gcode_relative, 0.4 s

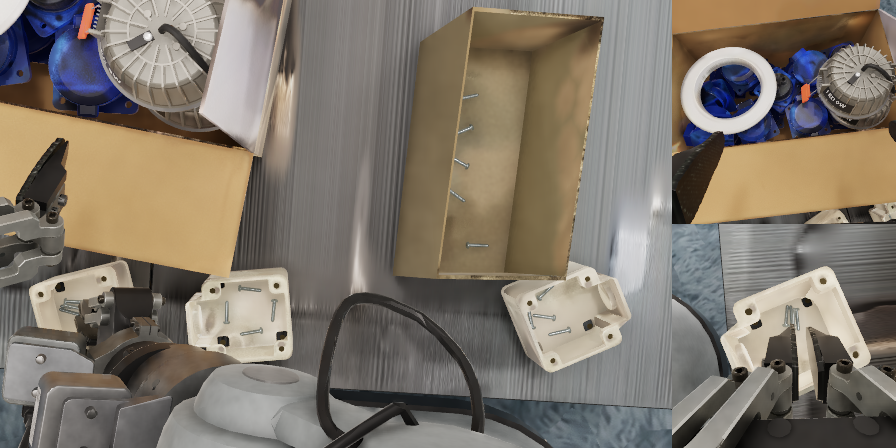R 182 181 43, 10 44 -89, 99 -5 9, 11. L 311 208 250, 57 -9 -81, -14 -99 1, 100. Camera 299 39 724, -5 -5 -100, 11 -99 4

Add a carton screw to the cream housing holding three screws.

T1 G91 G1 X-5.5 Y-26.0 Z45.2 A-0.1 B0.0 C-0.1 S14.1
